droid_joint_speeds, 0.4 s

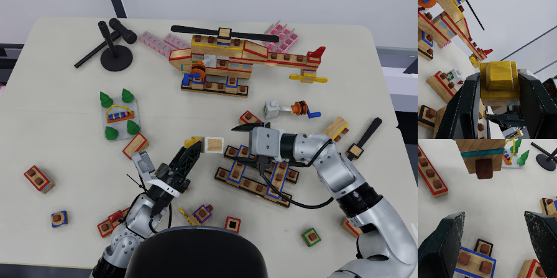R joints -44 -60 34 -5 34 8 49, 309 -59 140, 24 85 -46, 94 -8 34, 54. L joints -1 19 -18 -34 -76 11 7, 290 27 171, 82 -54 16, -40 -35 85, 31. Camera 63 -5 700, 42 1 -91, 1 -100 0

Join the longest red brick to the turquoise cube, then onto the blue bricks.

[-0.17, -0.03, 0.01, 0.16, 0.18, 0.64, -0.14, 0.32, 0.05, 0.27, 0.32, -0.07, -0.38, 0.12, -0.03, 1.00]
